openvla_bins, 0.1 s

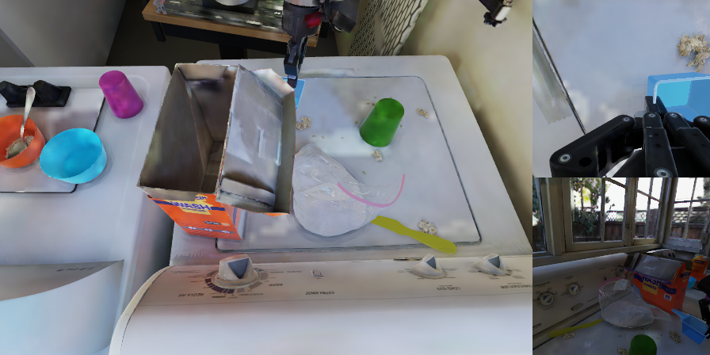R 60 -220 658, -6 64 77, -28 73 -63, 2. Camera 547, 0 -45 -89

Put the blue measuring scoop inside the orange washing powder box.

126 119 114 130 129 127 1
